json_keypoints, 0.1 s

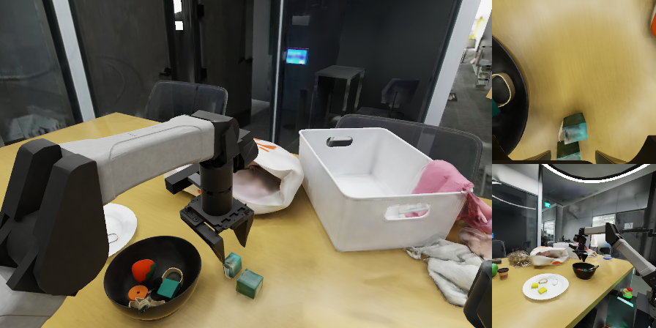R 478 -124 71, 12 8 -99, 92 -37 8, 54. Camera 90 -300 483, 83 32 -46, 37 -93 1
{"arm": {"points": [463.6, -133.1, 189.8, 443.8, -109.8, 68.1, 511.7, -137.3, 74.0]}}

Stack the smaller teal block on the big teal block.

{"arm": {"points": [468.5, -128.7, 177.2, 446.7, -107.3, 55.5, 514.5, -134.6, 60.6]}}
